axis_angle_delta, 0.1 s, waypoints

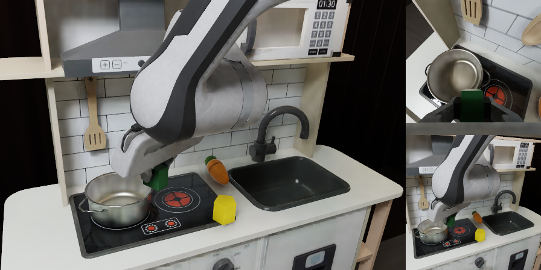R 424 187 89, 26 16 -95, 51 -86 -1, 25. Camera -114 359 399, 83 -40 -39, -42 -91 5

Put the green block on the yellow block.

position: -3.8 -5.9 0.0; rotation: -0.37 -0.17 0.91 1.0; gripper: 1.5
